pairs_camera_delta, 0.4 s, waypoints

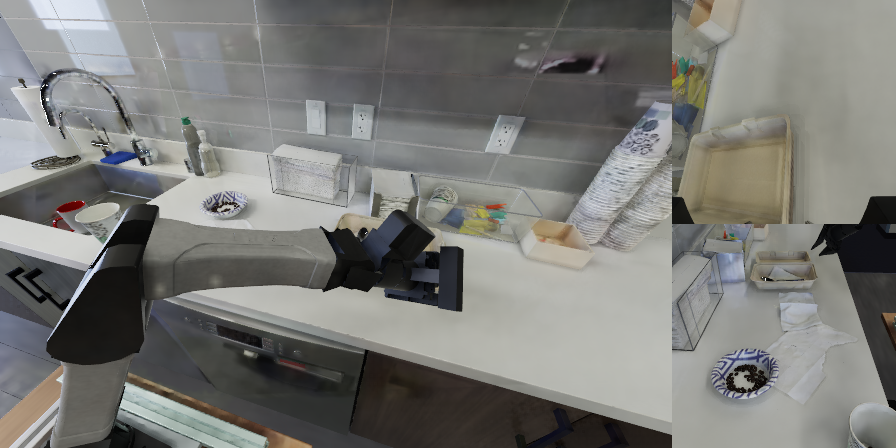R 155 115 520, 70 25 67, -14 97 -22, 40. Camera 482, 3 -80 -61

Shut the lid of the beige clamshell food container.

position x=+38 y=+23 z=+33 rotation rx=-6.8 ry=-2.6 rz=+3.4 grip=-1
